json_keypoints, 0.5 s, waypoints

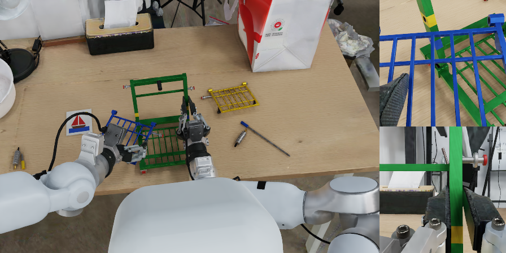R 677 -75 148, 97 4 24, 4 -100 1, 10. L 583 82 122, 76 -41 -50, -48 -88 0, 80. Camera -122 22 1037, 62 -8 -78, -13 -99 0
{"right": {"points": [560.1, -79.3, 119.8, 676.0, -59.7, 148.3, 677.2, -89.7, 148.4]}, "left": {"points": [492.0, 131.2, 181.8, 559.2, 37.5, 121.5, 607.3, 125.5, 121.7]}}

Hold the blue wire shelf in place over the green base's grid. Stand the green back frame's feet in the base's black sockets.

{"right": {"points": [563.2, -76.6, 119.8, 678.6, -63.2, 151.4, 679.2, -83.2, 151.5]}, "left": {"points": [492.0, 131.2, 181.8, 569.0, 55.4, 121.6, 597.6, 107.9, 121.8]}}
